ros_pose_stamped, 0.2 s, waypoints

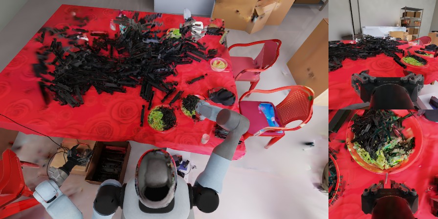R 588 -301 34, 21 -3 -98, -10 -100 1, 19. L 298 447 213, 89 -37 -27, -38 -92 0, 104. Camera -90 -8 1246, 55 -2 -84, 0 -100 3
right_pose: {position: {x: 0.5879, y: -0.3009, z: 0.0341}, orientation: {x: 0.993, y: -0.048, z: 0.106, w: 0.010}}
right_gripper: {position: 0.0189}
left_pose: {position: {x: 0.2983, y: 0.4468, z: 0.2133}, orientation: {x: 0.782, y: -0.157, z: 0.592, w: 0.117}}
left_gripper: {position: 0.1036}

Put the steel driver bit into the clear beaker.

right_pose: {position: {x: 0.5992, y: -0.3015, z: 0.0254}, orientation: {x: 0.992, y: -0.060, z: 0.110, w: 0.006}}
right_gripper: {position: 0.0196}
